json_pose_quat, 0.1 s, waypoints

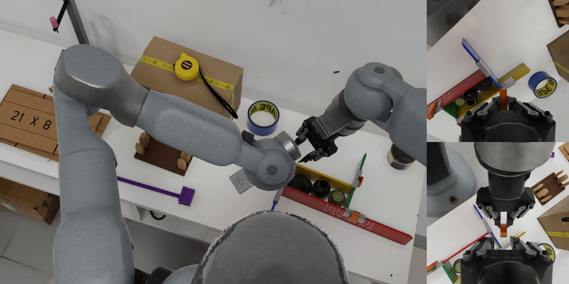R 453 9 231, -10 32 -94, 59 78 20, 29. L 439 37 183, 41 -7 -91, 59 78 21, 14. Camera -80 18 1300, 42 15 -90, 34 -94 0
{"right": {"position": [0.453, 0.009, 0.231], "rotation": [0.095, -0.301, -0.939, -0.139], "gripper": 0.029}, "left": {"position": [0.439, 0.037, 0.183], "rotation": [0.211, 0.328, 0.920, 0.038], "gripper": 0.014}}

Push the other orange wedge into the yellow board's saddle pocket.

{"right": {"position": [0.453, 0.012, 0.231], "rotation": [0.097, -0.303, -0.937, -0.143], "gripper": 0.030}, "left": {"position": [0.439, 0.035, 0.182], "rotation": [0.210, 0.334, 0.918, 0.038], "gripper": 0.007}}
